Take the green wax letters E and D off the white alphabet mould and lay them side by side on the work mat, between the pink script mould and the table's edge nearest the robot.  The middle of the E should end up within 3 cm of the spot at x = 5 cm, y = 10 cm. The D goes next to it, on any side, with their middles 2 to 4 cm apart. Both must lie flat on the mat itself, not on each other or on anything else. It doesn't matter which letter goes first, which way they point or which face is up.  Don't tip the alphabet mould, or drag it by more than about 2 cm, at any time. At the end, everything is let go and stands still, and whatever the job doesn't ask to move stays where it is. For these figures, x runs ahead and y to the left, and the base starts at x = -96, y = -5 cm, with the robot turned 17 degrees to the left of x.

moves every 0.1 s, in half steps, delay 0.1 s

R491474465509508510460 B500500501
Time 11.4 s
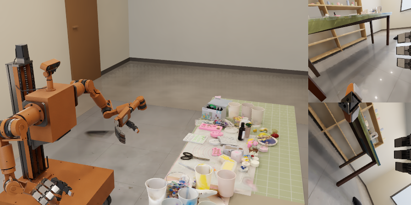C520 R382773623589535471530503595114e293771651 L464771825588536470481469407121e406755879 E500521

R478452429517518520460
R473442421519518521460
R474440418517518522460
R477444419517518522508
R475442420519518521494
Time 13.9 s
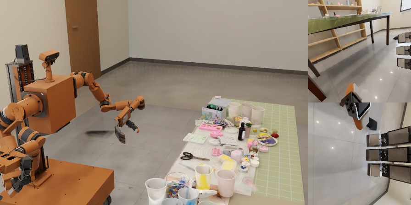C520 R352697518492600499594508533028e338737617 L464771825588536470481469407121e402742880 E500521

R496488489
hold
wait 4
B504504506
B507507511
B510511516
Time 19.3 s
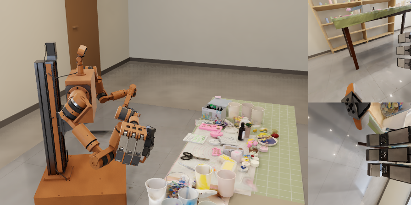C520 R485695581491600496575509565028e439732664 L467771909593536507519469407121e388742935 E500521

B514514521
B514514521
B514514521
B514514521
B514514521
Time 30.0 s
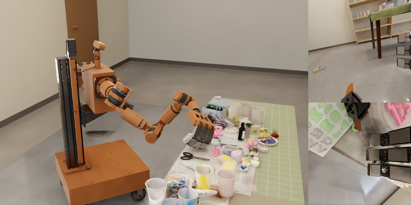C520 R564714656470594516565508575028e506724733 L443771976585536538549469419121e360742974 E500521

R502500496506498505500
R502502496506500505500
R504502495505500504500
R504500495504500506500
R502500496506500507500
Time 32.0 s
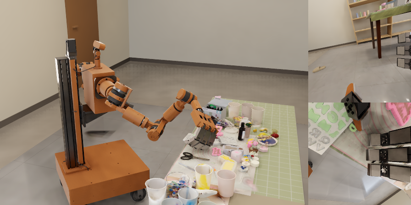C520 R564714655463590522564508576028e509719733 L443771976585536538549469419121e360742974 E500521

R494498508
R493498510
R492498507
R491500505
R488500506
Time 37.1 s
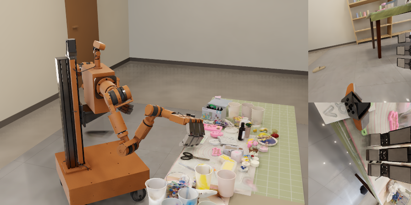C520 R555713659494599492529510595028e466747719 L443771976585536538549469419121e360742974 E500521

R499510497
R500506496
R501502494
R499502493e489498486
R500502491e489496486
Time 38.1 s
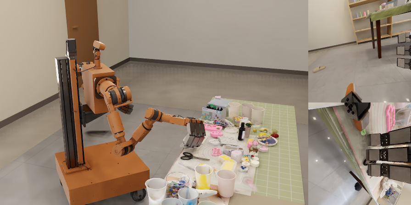C520 R556714654495598480528521594028e460748716 L443771976585536538549469419121e360742974 E500521

R502500472
R501498478
R501498479
R503500475
R504500478
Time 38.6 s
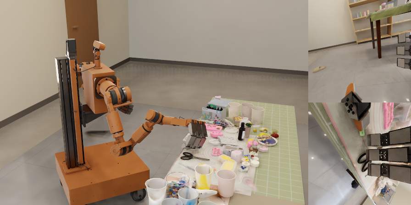C520 R557713647494597476528525593028e458746713 L443771976585536538549469419121e360742974 E500521

R502500481
R502498481
R502498481
R501498485
R502498487
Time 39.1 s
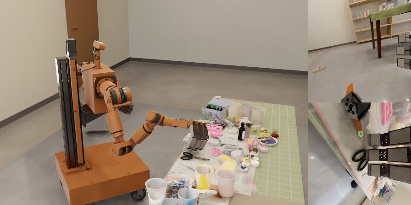C520 R558713643494597476528525593028e458745710 L443771976585536538549469419121e360742974 E500521

R502498487
R502498487
R502502487
R501502489
R500500491
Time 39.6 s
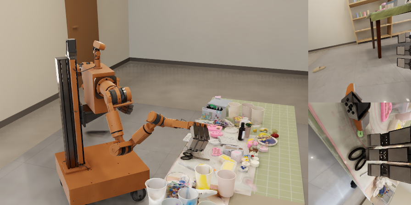C520 R558713640494597476528525593028e458744708 L443771976585536538549469419121e360742974 E500521

R501500494
R501498494
R501498494
R501500494
R501500494
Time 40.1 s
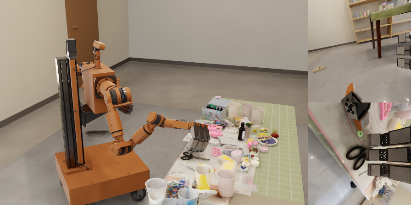C520 R559713638494597476528525593028e458744707 L443771976585536538549469419121e360742974 E500521

R501498494
R500500496
R500500496
R500500496
R500500496
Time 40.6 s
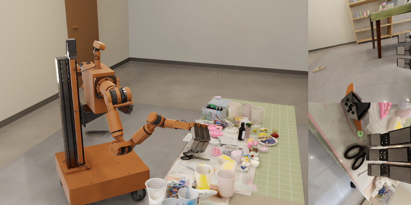C520 R559713637494597476528525593028e458743706 L443771976585536538549469419121e360742974 E500521

R501500494
R501500494
R500500496
R500500496
R500500496
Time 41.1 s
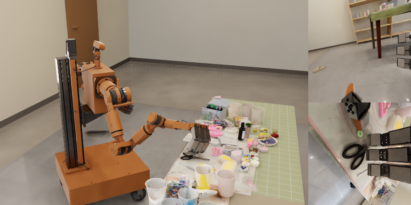C520 R559713636494597476528525593028e458743706 L443771976585536538549469419121e360742974 E500521

hold
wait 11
R499492506
R500482513
R509462537507508499500
R518446560512516497500
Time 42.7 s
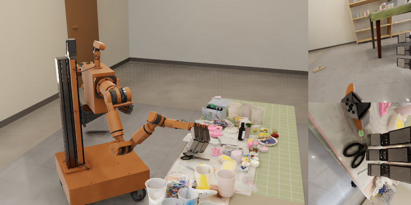C520 R558712637492597478530523593028e461742706 L443771976585536538549469419121e360742974 E500521

R520440567513518495500
R521438567513518495500
R522440566515518496500
R522436566515518496500
R509464537508510497500
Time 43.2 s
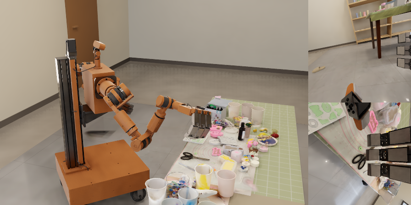C520 R564695656492599493546510588028e489735718 L444771976585536538549469418121e360742974 E500521

R502488510
hold
hold
R503508504502502501500e502500505
R510530520504506502500e505504522
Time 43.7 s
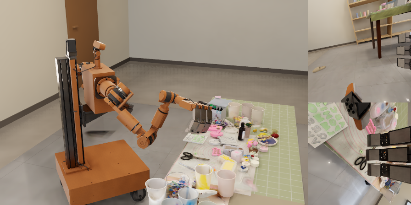C520 R565694658493600494548509588028e495732724 L443771976585536538549469419121e360742974 E500521

R516552541506512505500e509506542
R519560558506516505500e513506557
R519556568503518504500e513504566
R518540575497516501500e512502568
R514524573494514499500e511500562
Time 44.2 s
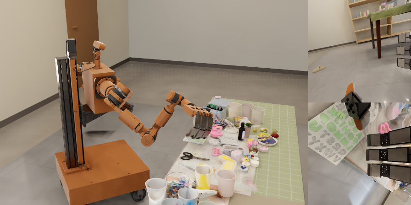C520 R570708673491600499559507580028e497733735 L444771976585536538549469418121e360742974 E500521

R510508560492512498500e508498548
R505500537494508499500e505496531
R500496513e503498512
R500498504
hold
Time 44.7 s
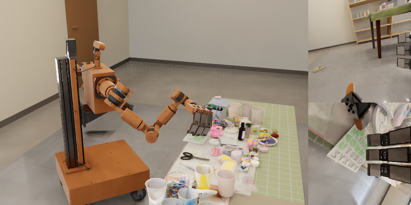C520 R572709682491600495563509577028e499733744 L443771976585536538549469419121e360742974 E500521

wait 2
R498502499
R498504499
R498504499
R498504499
R500504500
R500504500
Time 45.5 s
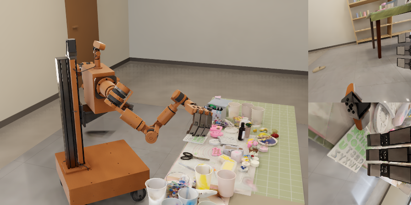C520 R572710682491599495563509577028e498734744 L443771976585536538549469419121e360742974 E500521

R498504499
R498504499499500497500
R500504500
R500504500
R500504500
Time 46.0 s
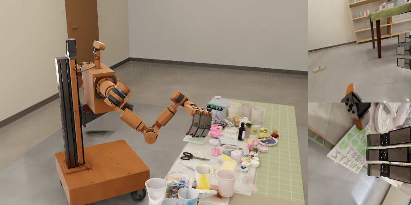C520 R571711682492600495564509577028e497735743 L443771976585536538549469419121e360742974 E500521

R499504502
R499502502
R500502500
hold
hold
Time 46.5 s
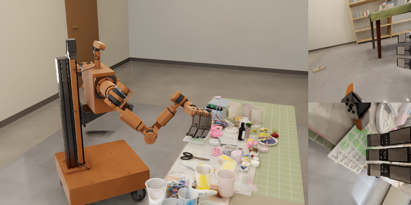C520 R571712682492600495564509577028e497735743 L443771976585536538549469419121e360742974 E500521

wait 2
R499500497
R496502494501502503500
R495504491
R495504491
R494502490500494500500
R493500488499486502500
R492500480499492502500
R491500476
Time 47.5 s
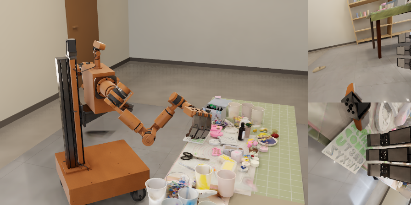C520 R570712679493600494559509580028e494737740 L443771976585536538549469419121e360742974 E500521

R490500473
R490498475
R490498475
R492498474
R492502474
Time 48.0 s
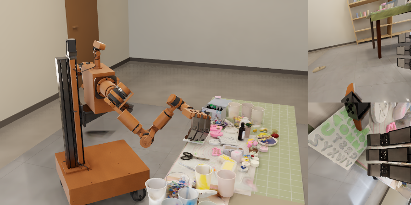C520 R568712672492600494560509580028e492738736 L443771976585536538549469419121e360742974 E500521

R490504475
R490502475
R490500475
R492500483
R493500488501510503500
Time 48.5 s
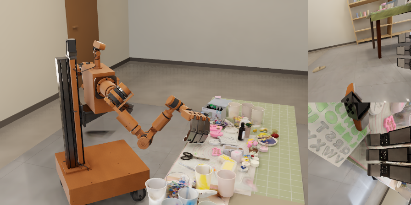C520 R566712667493600494560509580028e491739732 L443771976585536538549469419121e360742974 E500521

R490498484501518503500
R492496485500516500500
R482510474500520504500e515488501
R486500482499506502500
R491500487
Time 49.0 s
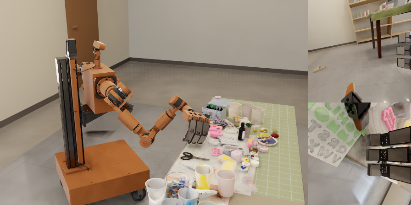C520 R564712663492600495567509574028e494736733 L443771976585536538549469419121e360742974 E500521

R493500488
R499496488509500509500
R501494489516502517500
R503496495513502510500
R504498497512500508500
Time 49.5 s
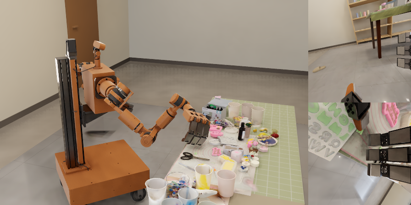C520 R563712660484599502567509574028e497733732 L443771976585536538549469419121e360742974 E500521

R503500495515500511500
R503498495513500510500
R503500495509500509500
R503504495506500505500
R501504494506498505500
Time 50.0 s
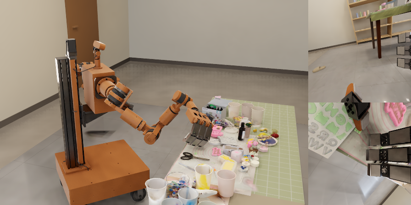C520 R563712659475596511566508574028e503727733 L443771976585536538549469419121e360742974 E500521

R502502496506498507500
R502502496504500506500
R502502496505500504500
hold
R502500496503498504500
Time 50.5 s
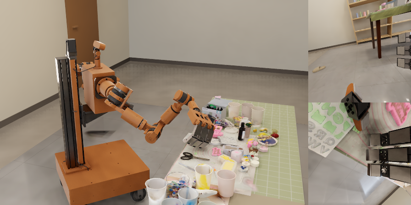C520 R563713657470594515566509575028e505724732 L443771976585536538549469419121e360742974 E500521

R502500496506498505500
R504500497506500505500
R502502496505500504500
R501502494505500504500
R503502495504498506500
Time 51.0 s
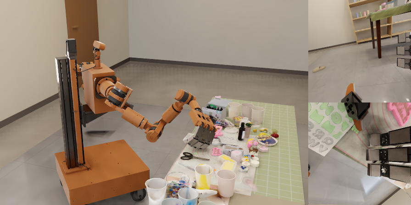C520 R564714656466592519565508576028e508722732 L443771976585536538549469419121e360742974 E500521

R502500496504498506500
hold
hold
hold
hold
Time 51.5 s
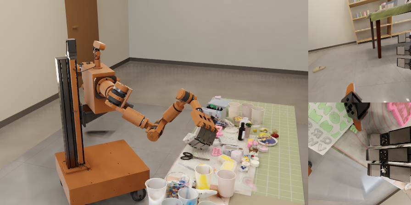C520 R564714656463591521564508577028e509720732 L443771976585536538549469419121e360742974 E500521

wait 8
R496498503
R494498504
R491500505
R491498505
R491498505
R491500505
R488500506
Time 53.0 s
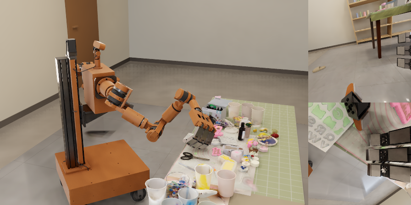C520 R562713657463590521564509576028e508721732 L443771976585536538549469419121e360742974 E500521

R488500506
R489500499
R487500494
R487500494
R486498493
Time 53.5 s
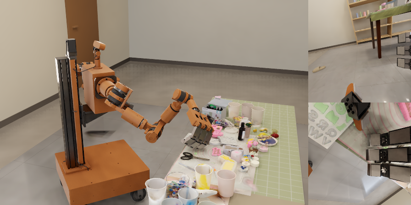C520 R559713657463591521564508577028e506723732 L443771976585536538549469419121e360742974 E500521

R486498491
R486500491
R486500493
R486500493
R486500491
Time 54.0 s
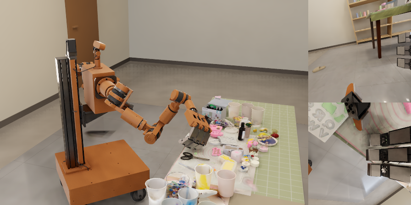C520 R555713655463591521564508577028e505724730 L443771976585536538549469419121e360742974 E500521

R486500491
R486498493
R486498493
R495492497492502489500
R504484502483502479500
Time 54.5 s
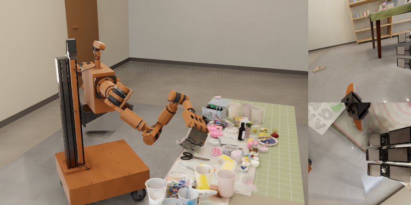C520 R552713654467592520565507576028e502727729 L443771976585536538549469419121e360742974 E500521

R506490507486488482500e459536487
R506496510491478487500
R506500510494478490500
R506500510495480491500
R506500510495482491500
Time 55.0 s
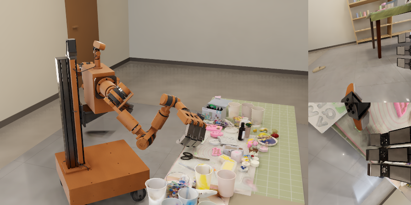C520 R554711656477597507554507584028e492735726 L443771976585536538549469419121e360742974 E500521

R505500509494482493500
R504500506494484493500
R504500506496486494500
R504502506496488494500
R504500506496488494500
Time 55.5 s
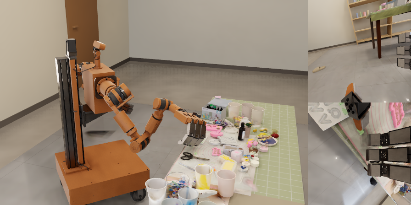C520 R555711658483599500542507590028e483741723 L443771976585536538549469419121e360742974 E500521

R502500505498488495500
R503500504498490495500
R503500504497492496500
R501498503499494497500
R503498504499492497500e476502480
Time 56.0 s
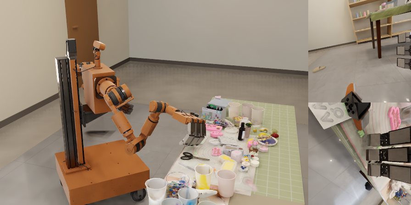C520 R555712659487599497534507594028e476743721 L443771976585536538549469419121e360742974 E500521

R503500504497492496500e471504477
R503500504495492496500
R500500504497490496500
R502498505497490496500
R503498504497492496500
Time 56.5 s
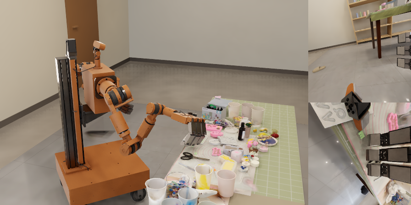C520 R556711660491599493527509596028e470745717 L443771976585536538549469419121e360742974 E500521

R503500504498492495500
R503500504498492495500
hold
hold
hold
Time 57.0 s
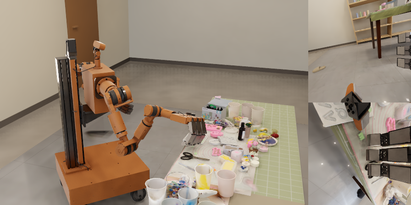C520 R557712660495600492522509597028e463746714 L443771976585536538549469419121e360742974 E500521

hold
R489502495499490502500
R478508490499480502500
R487508494500486500500
R496510498
R500508500
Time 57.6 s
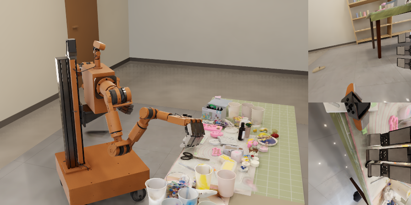C520 R553713658495599491515510598028e456745710 L444771976585536538549469418121e360742974 E500521

R501510498
R499510497
R500506496
R501504494
R502502492
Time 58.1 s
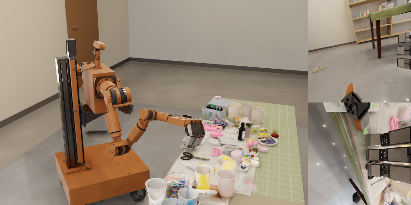C520 R554714658497599491513510599028e454746710 L444771976585536538549469418121e360742974 E500521

R500500491
R501498485491500500500
R503496479482500500500
R504496478479500501500
R504496478480500500500
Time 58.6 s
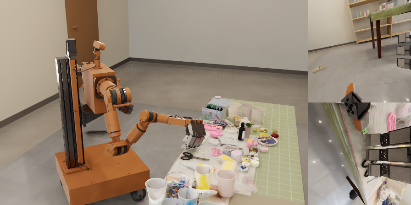C520 R555713654497598481514520597028e451746710 L443771976585536538549469419121e360742974 E500521

R501496487487500499500
R501498487
R503500484
R501500483
R501500485
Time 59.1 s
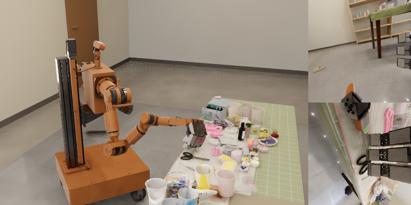C520 R556713651497597475514525596028e449746710 L443771976585536538549469419121e360742974 E500521

R502502486
R502502486
R502502487
R501502489
R501500489
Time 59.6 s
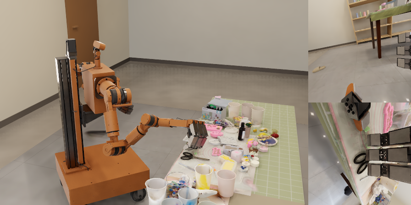C520 R557713648498597475513525596028e449745708 L443771976585536538549469419121e360742974 E500521

R500500491
R501500494
R501500494
R501498494
R501498494
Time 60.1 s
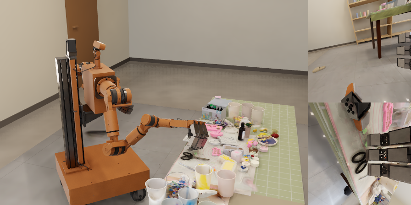C520 R557713646497597475513525596028e449745706 L443771976585536538549469419121e360742974 E500521

R501500494
R501500494
R500500496
R500500496
R500498496
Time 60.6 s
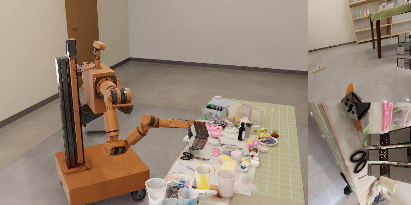C520 R558713645497597475513525596028e449744706 L443771976585536538549469419121e360742974 E500521

R501498494
R501498494
R500500496
R500500496
R501500494
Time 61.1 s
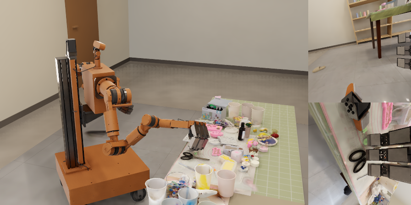C520 R558713643497597475513525596028e449744705 L443771976585536538549469419121e360742974 E500521

R500500496
hold
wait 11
R499490506
R498480514
R514466540505508498500
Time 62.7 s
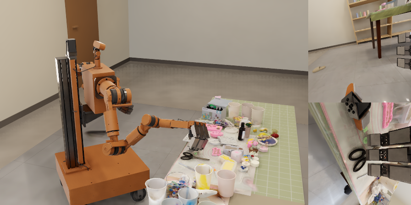C520 R557713643496597475514525596028e452743705 L443771976585536538549469419121e360742974 E500521

R534454560510516498500
R538448564512520497536
R538444566511518496536
R538444566510518498509
R537446566511518496500
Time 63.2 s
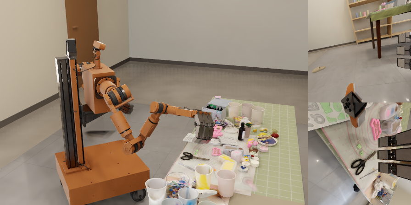C520 R566700660493599485530516594062e480739719 L444771976585536538549469418121e360742974 E500521

R537446566511518496500
R537446566510518498500
R522466539507512499500
R506488511
hold
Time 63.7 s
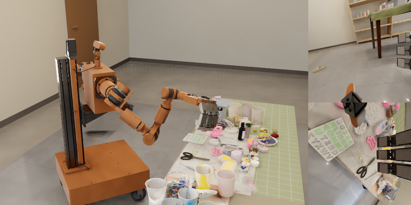C520 R573691673493600493540509591063e501730734 L443771976585536538549469419121e360742974 E500521

hold
hold
hold
hold
hold
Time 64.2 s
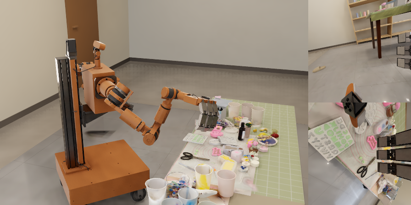C520 R573691672493600493540509591063e501730734 L443771976585536538549469419121e360742974 E500521

hold
hold
hold
hold
hold
